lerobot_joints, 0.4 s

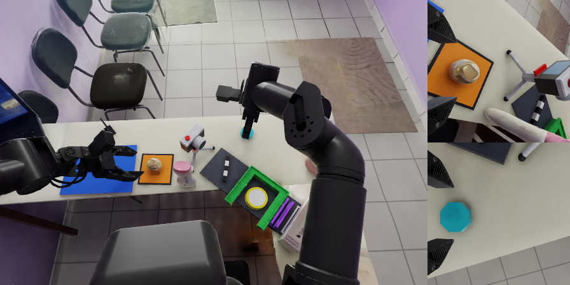R joints 73 -163 -40 -62 -67 37 47, 569 -222 53, 0 0 -100, 95 -31 0, 71. L joints -126 63 -154 -115 70 8 -16, 424 179 85, 25 -60 -76, -92 -39 0, 76. Camera 81 -72 919, 45 -2 -89, -4 -100 0
{"right_j1.pos": 72.7, "right_j2.pos": -162.6, "right_j3.pos": -39.9, "right_j4.pos": -62.1, "right_j5.pos": -67.2, "right_j6.pos": 36.6, "right_j7.pos": 47.3, "right_grip.pos": 69, "left_j1.pos": -125.8, "left_j2.pos": 63.0, "left_j3.pos": -154.2, "left_j4.pos": -115.3, "left_j5.pos": 70.4, "left_j6.pos": 8.2, "left_j7.pos": -16.4, "left_grip.pos": 74}

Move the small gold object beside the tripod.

{"right_j1.pos": 72.7, "right_j2.pos": -162.6, "right_j3.pos": -39.9, "right_j4.pos": -62.1, "right_j5.pos": -67.2, "right_j6.pos": 36.6, "right_j7.pos": 47.3, "right_grip.pos": 70, "left_j1.pos": -119.3, "left_j2.pos": 58.3, "left_j3.pos": -151.8, "left_j4.pos": -112.2, "left_j5.pos": 71.9, "left_j6.pos": 5.1, "left_j7.pos": -13.7, "left_grip.pos": 74}
